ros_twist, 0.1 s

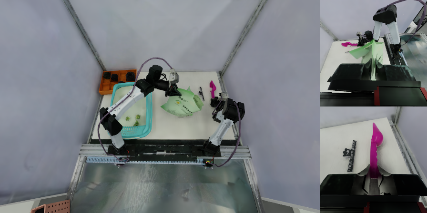R 441 -441 19, 98 -1 -20, -4 -99 -11, 20. L 278 -102 344, -12 -96 -25, -99 12 -1, 9. Camera -162 -7 970, 49 3 -87, 2 -100 -3

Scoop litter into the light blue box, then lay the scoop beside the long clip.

right_twist: {linear: {x: 0.001, y: -0.001, z: 0.012}, angular: {x: 0.00, y: -0.01, z: -0.06}}
right_gripper: {position: 0.044}
left_twist: {linear: {x: 0.009, y: 0.017, z: -0.004}, angular: {x: 0.01, y: 0.02, z: -0.03}}
left_gripper: {position: 0.000}
